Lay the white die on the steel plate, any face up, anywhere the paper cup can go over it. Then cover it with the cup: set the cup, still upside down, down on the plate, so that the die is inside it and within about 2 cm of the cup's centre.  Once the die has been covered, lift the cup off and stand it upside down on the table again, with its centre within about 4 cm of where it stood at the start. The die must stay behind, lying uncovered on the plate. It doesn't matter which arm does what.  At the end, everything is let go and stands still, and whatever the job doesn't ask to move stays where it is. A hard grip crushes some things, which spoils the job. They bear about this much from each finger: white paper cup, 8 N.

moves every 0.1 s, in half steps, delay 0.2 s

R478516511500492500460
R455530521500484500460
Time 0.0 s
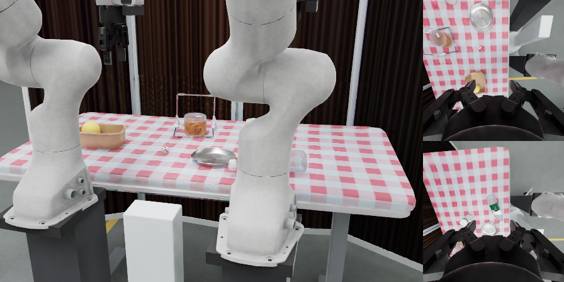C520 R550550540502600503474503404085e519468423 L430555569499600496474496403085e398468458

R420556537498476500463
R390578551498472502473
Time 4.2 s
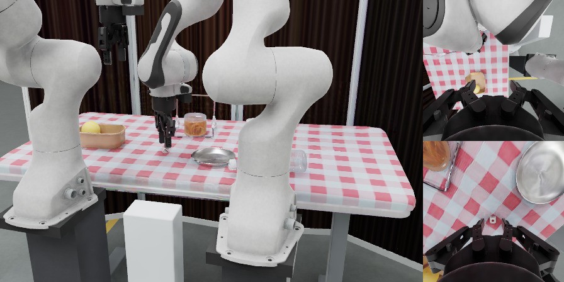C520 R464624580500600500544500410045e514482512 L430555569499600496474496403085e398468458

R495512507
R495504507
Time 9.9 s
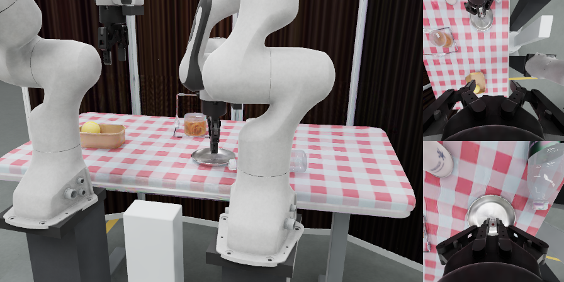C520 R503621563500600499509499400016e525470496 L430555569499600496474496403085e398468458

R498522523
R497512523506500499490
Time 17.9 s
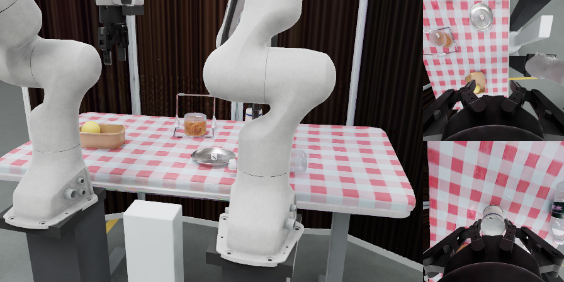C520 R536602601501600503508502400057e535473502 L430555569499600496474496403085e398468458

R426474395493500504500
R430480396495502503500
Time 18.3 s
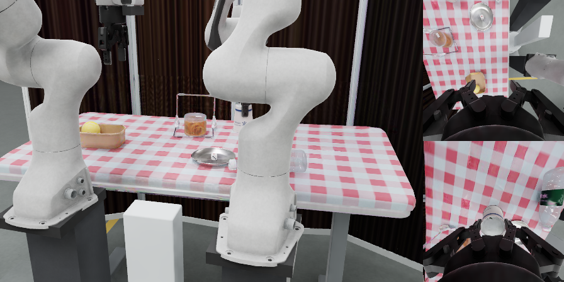C520 R525599590501600500509500400057e531468494 L430555569499600496474496403085e398468458

R432478406
R435478409
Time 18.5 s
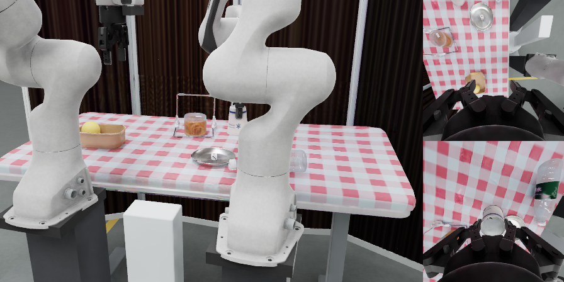C520 R520599584501600499509499400057e529467490 L430555569499600496474496403085e398468458

R440480416
R450482424
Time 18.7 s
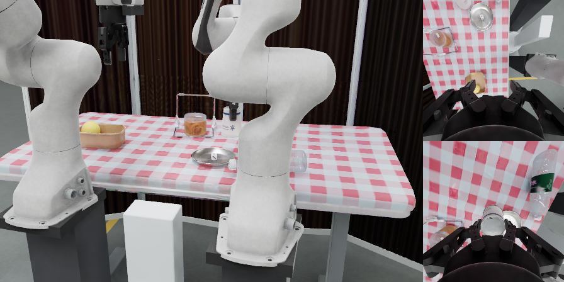C520 R515599579501600499509499400057e527465487 L430555569499600496474496403085e398468458

R460486435
R471490447
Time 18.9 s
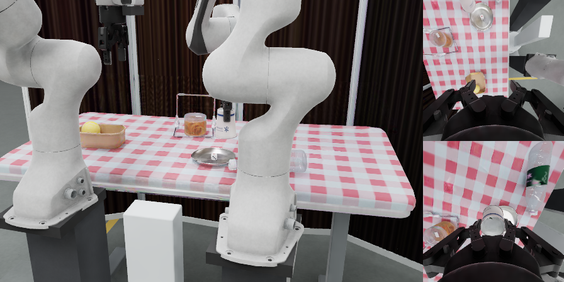C520 R511598574501600499509499400057e526464483 L430555569499600496474496403085e398468458

R476490454
R480492459
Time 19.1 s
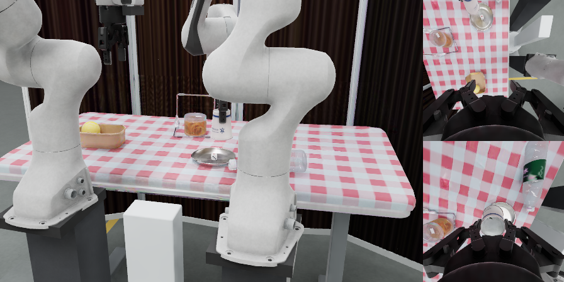C520 R509598572501600499509499400057e525463481 L430555569499600496474496403085e398468458

R480492463
R481492465
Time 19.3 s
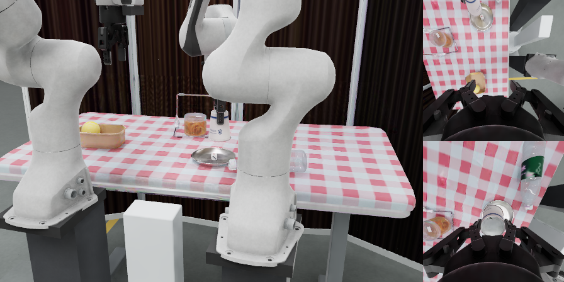C520 R507599569501600500509499400057e525463480 L430555569499600496474496403085e398468458

R481492467
R483490467
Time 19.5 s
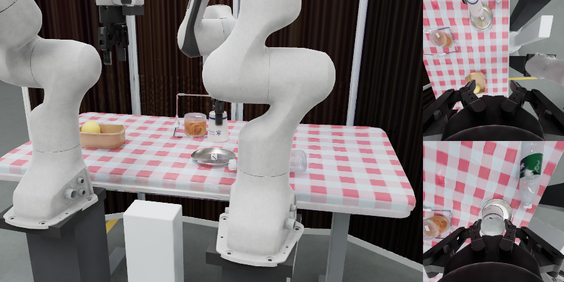C520 R506599568501600500509499400057e524463479 L430555569499600496474496403085e398468458

R486492472
R491488475
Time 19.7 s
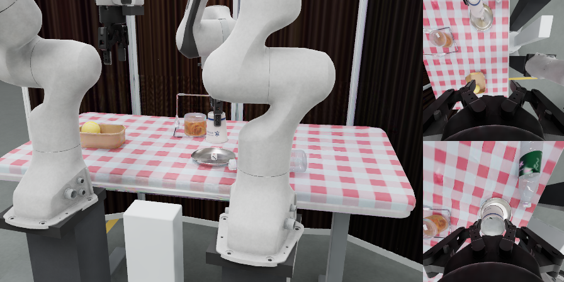C520 R505599567501600500509499400057e524463479 L430555569499600496474496403085e398468458

R494488479
R496486480
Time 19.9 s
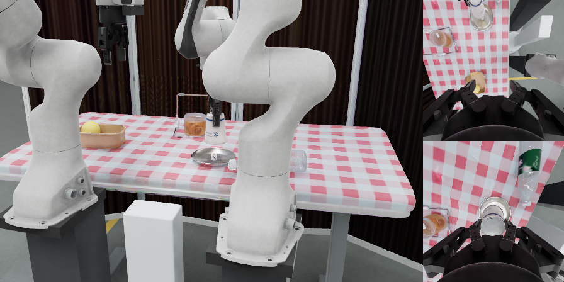C520 R504599566501600500509500400057e524463478 L430555569499600496474496403085e398468458

R494488483
R494492483
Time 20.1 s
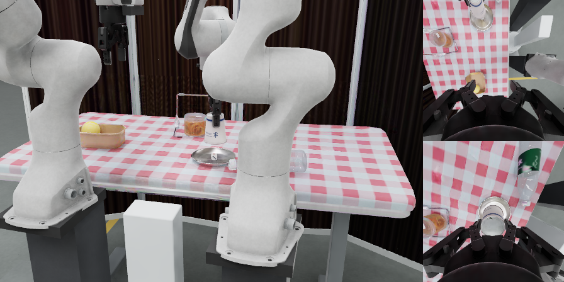C520 R504599566501600500509500400057e524463478 L430555569499600496474496403085e398468458

R494494481
R500500500500500500500
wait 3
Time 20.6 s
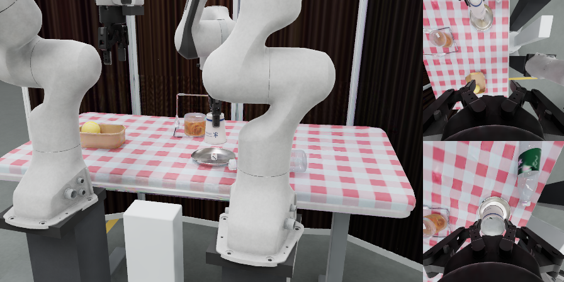C520 R504599566501600500509500400057e524462478 L430555569499600496474496403085e398468458

hold
hold
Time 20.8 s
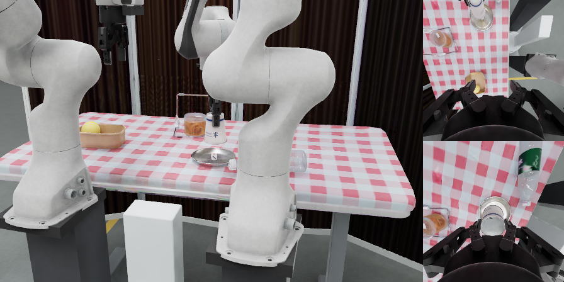C520 R504599566501600500509500400057e524462478 L430555569499600496474496403085e398468458

hold
hold
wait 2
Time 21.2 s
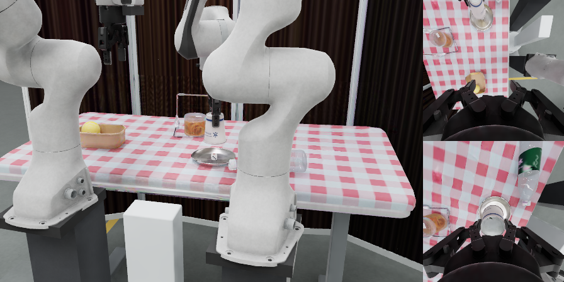C520 R504599566501600500509500400057e524462478 L430555569499600496474496403085e398468458

R502514498
R499528496
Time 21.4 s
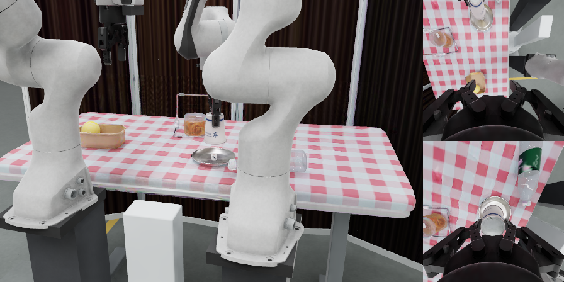C520 R504599566501600500509500400057e524462478 L430555569499600496474496403085e398468458

R496548493
R494564493
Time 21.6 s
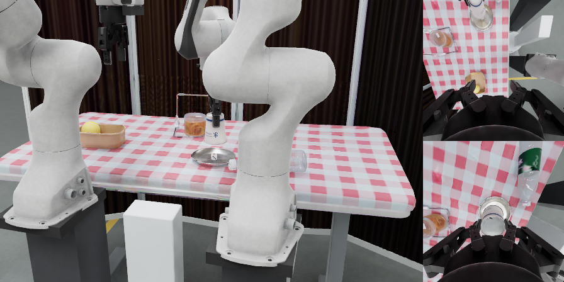C520 R504600566501600500509500400057e524463479 L430555569499600496474496403085e398468458

R496570491
R496570489
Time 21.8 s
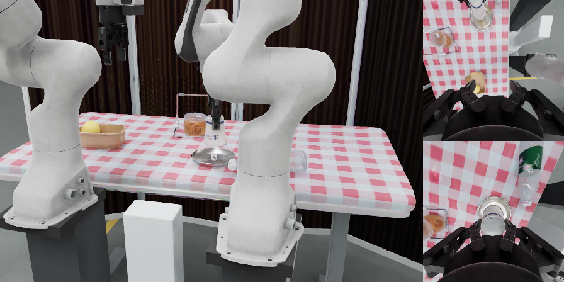C520 R504604566501600500509499400057e524464482 L430555569499600496474496403085e398468458

R498556490500502502500
R500542492
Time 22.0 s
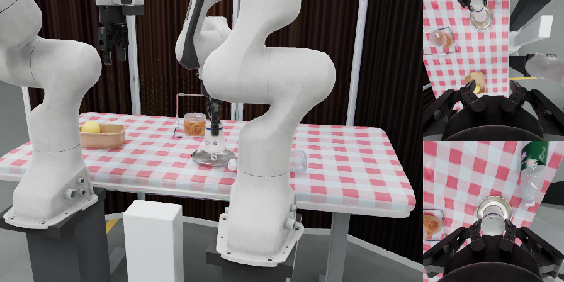C520 R503609565501600499509499400057e525465486 L430555569499600496474496403085e398468458

R505524495
R508512498
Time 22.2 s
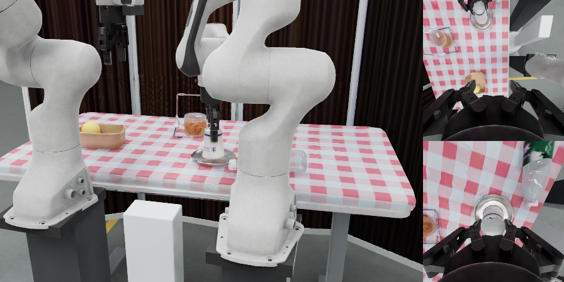C520 R502613565501600499509499400057e525466489 L430555569499600496474496403085e398468458

R508504498
R508502498
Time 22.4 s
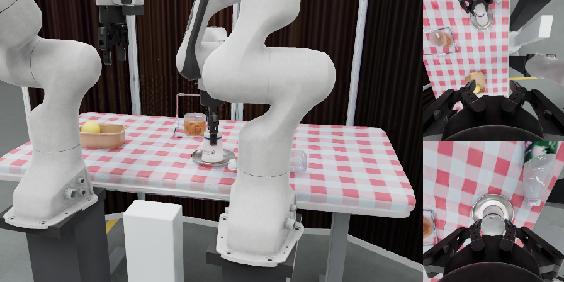C520 R502614564500600498508498400057e525467491 L430555569499600496474496403085e398468458

R509500496502500502519
R509498492502500502519
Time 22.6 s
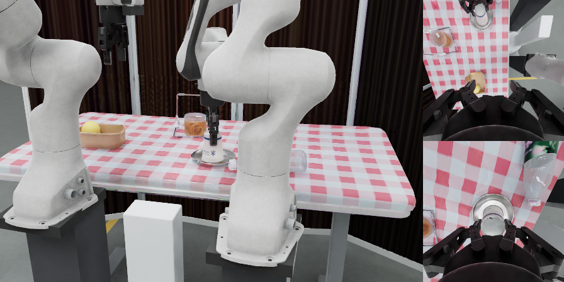C520 R502614564500600499508498400057e525467491 L430555569499600496474496403085e398468458

R509498492502500500516
R506498491502500500507
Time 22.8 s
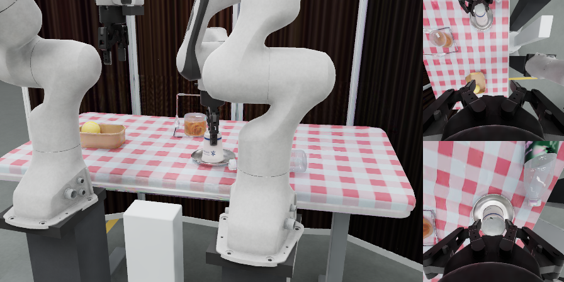C520 R502614565500600499508499400069e525467491 L430555569499600496474496403085e398468458

R507498493
R507498493
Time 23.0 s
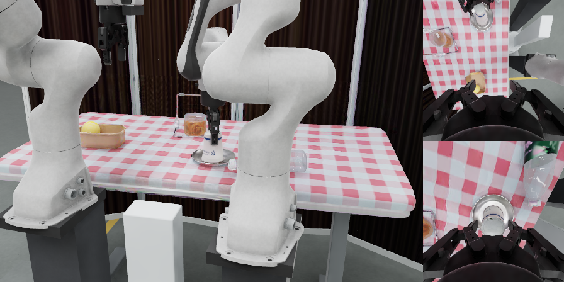C520 R503614564500600499508499400076e525467491 L430555569499600496474496403085e398468458

R507496493
R507496493
R505496493
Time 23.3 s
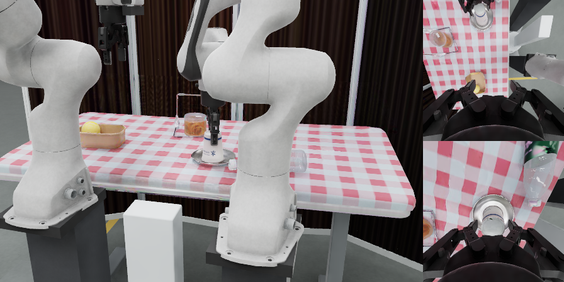C520 R503614564500600499508499400076e525467491 L430555569499600496474496403085e398468458

R503494493
R501494496
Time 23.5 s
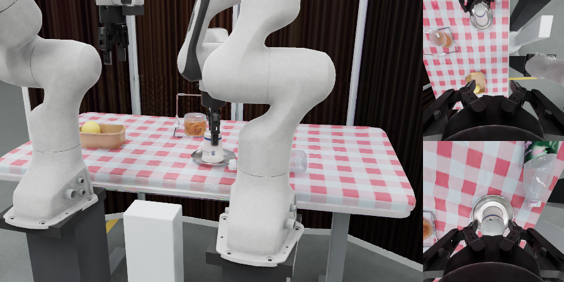C520 R503614564500600499507499400076e525467491 L430555569499600496474496403085e398468458

R499494496
R498496498
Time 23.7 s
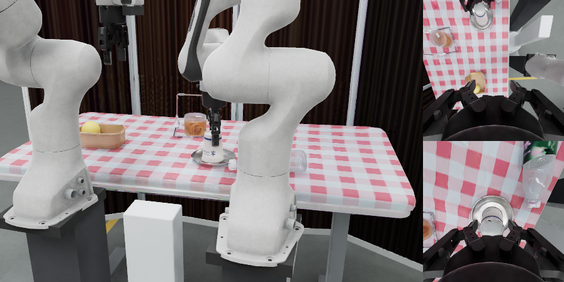C520 R504614564500600500507499400076e525466490 L430555569499600496474496403085e398468458

hold
hold
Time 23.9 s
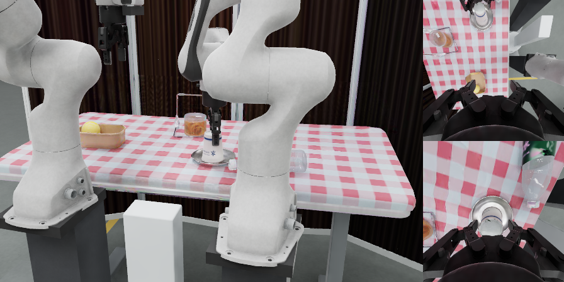C520 R504614564501600500507500400076e525466489 L430555569499600496474496403085e398468458

hold
hold
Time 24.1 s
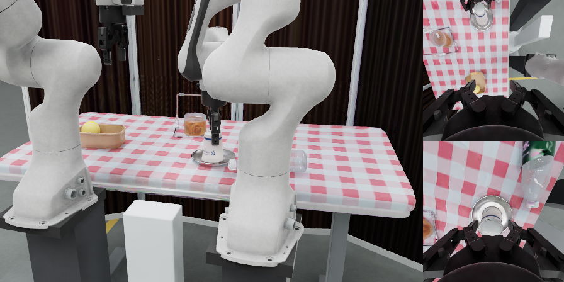C520 R503613563501600500508500400076e525466489 L430555569499600496474496403085e398468458

R497500505
R492502510
R492504510498500502482
R492508510498500502482
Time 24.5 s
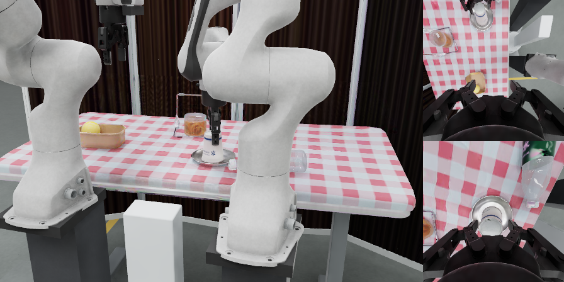C520 R503613563501600500508500400076e525466489 L430555569499600496474496403085e398468458

R494508509498500502485
R494508511498500502495
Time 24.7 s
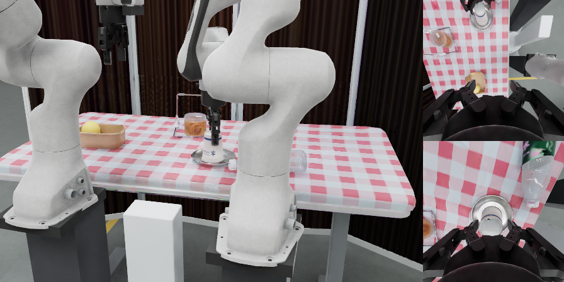C520 R503613563501600500508500400063e525466489 L430555569499600496474496403085e398468458

R494508509
R494508509
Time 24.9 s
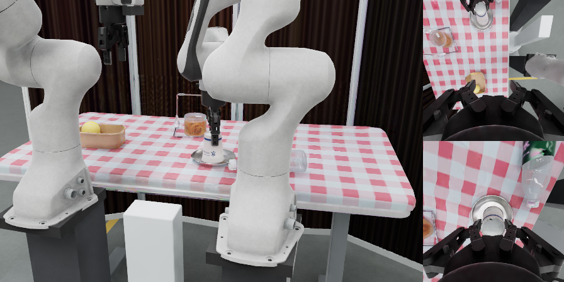C520 R503613563501600500508500400058e525466489 L430555569499600496474496403085e398468458

R494508509
R494508509
